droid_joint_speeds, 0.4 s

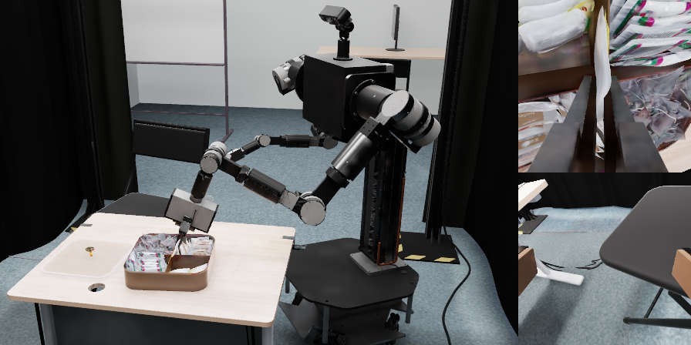R joints 67 -79 -76 -115 33 27 1, 473 -462 65, 93 1 -36, -11 -94 -32, 74. L joints -130 -94 114 -80 -19 96 -94, 763 286 115, 29 -26 -92, 85 -36 37, 3. Torso joints 474. Base. Camera 1048 1792 894, -32 -88 -34, -94 34 0

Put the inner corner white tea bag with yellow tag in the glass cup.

[0.00, 0.00, 0.00, 0.00, 0.00, 0.00, 0.00, 0.00, -0.05, 0.00, -0.01, -0.05, -0.02, 0.09, -0.02, 1.00, 0.000, 0.000, 0.000, 0.000]
